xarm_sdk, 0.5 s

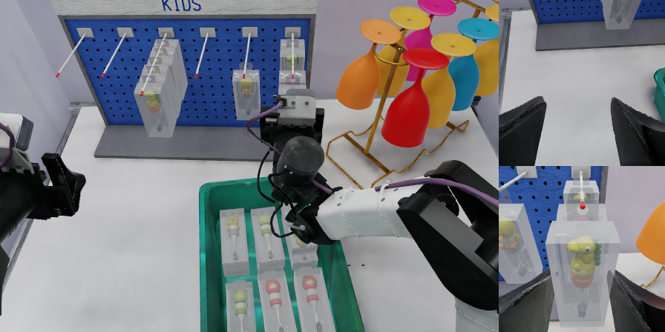R 444 -49 242, 98 -7 20, -7 -100 -1, 48. L 268 326 275, 96 -11 -25, -11 -99 1, 66. Camera -122 -4 751, 65 5 -76, 2 -100 -4
right.set_servo_cartesian([443.5, -48.8, 242.3, -1.7, -78.5, 177.7])
right.set_gripper_position(452)
left.set_servo_cartesian([267.6, 326.4, 275.2, 178.5, -75.5, -4.8])
left.set_gripper_position(621)

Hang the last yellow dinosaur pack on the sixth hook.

right.set_servo_cartesian([447.7, -49.2, 240.4, -0.9, -78.8, 177.1])
right.set_gripper_position(329)
left.set_gripper_position(618)
